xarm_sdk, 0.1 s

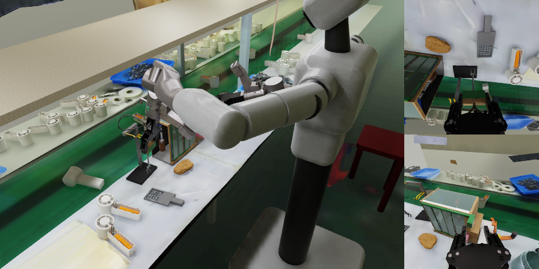R 418 34 205, 89 30 -34, 32 -95 1, 40. L 457 379 185, 27 2 -96, -16 99 -3, 50. Camera -187 1022 825, 46 -69 -56, -84 -55 -1
right.set_servo_cartesian([417.8, 33.7, 205.2, 177.8, -70.1, 20.8])
right.set_gripper_position(484)
left.set_servo_cartesian([457.5, 378.7, 185.0, -178.5, 15.9, -170.1])
left.set_gripper_position(603)

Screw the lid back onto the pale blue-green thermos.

right.set_servo_cartesian([414.6, 37.4, 205.9, 179.6, -70.0, 19.9])
right.set_gripper_position(478)
left.set_servo_cartesian([480.7, 383.9, 182.7, -180.3, 14.8, -172.1])
left.set_gripper_position(96)
